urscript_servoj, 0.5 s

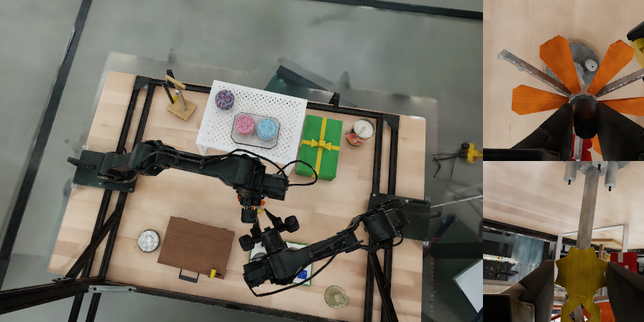R joints 31 125 91 -61 61 -90, -71 -47 115, 77 41 -48, -52 85 -11, 27. L joints -2 130 128 -80 -1 -7, -25 -11 158, -1 -14 -99, -100 -9 3, 11. Camera -198 -5 1147, 27 4 -96, 16 -99 0
servoj([0.5422, 2.1799, 1.5810, -1.0608, 1.0718, -1.5721]) # right
rq_move(169) # right
servoj([-0.0299, 2.2710, 2.2323, -1.4021, -0.0099, -0.1279]) # left
rq_move(219) # left

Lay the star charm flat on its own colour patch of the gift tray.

servoj([0.5421, 2.1770, 1.6014, -1.0866, 1.0730, -1.5684]) # right
rq_move(202) # right
rq_move(255) # left
